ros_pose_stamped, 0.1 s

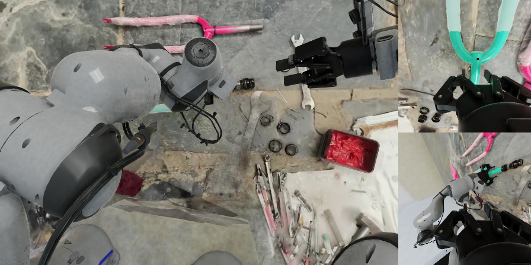R 514 -243 341, -22 88 -43, -27 -48 -84, 56. L 521 -56 26, -1 1 -100, 97 25 -1, 62. Camera 325 -149 993, 5 10 -99, 17 -98 -9
right_pose: {position: {x: 0.5138, y: -0.2433, z: 0.3408}, orientation: {x: -0.842, y: 0.059, z: 0.169, w: 0.509}}
right_gripper: {position: 0.0559}
left_pose: {position: {x: 0.5215, y: -0.0561, z: 0.0264}, orientation: {x: -0.614, y: -0.789, z: 0.000, w: 0.007}}
left_gripper: {position: 0.0617}

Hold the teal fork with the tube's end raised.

right_pose: {position: {x: 0.5136, y: -0.2434, z: 0.3409}, orientation: {x: -0.842, y: 0.059, z: 0.169, w: 0.509}}
left_pose: {position: {x: 0.5226, y: -0.0577, z: 0.0183}, orientation: {x: -0.610, y: -0.792, z: -0.001, w: 0.002}}
left_gripper: {position: 0.0619}
